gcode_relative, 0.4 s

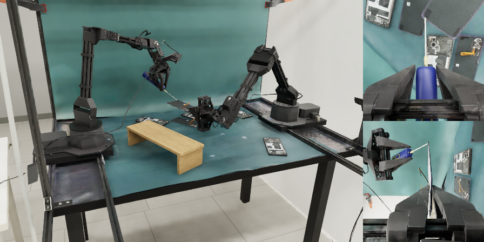R 43 4 122, 97 25 0, 0 -2 -100, 2. L 229 86 181, -7 -21 -97, -76 64 -9, 27. Camera -1128 477 553, 88 -31 -36, -33 -94 1

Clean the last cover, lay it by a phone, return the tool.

T1 G91 G1 X0.0 Y0.0 Z0.0 A0.0 B0.0 C0.0 S0.0
T2 G91 G1 X0.2 Y-0.3 Z0.0 A0.0 B-0.1 C0.0 S0.0
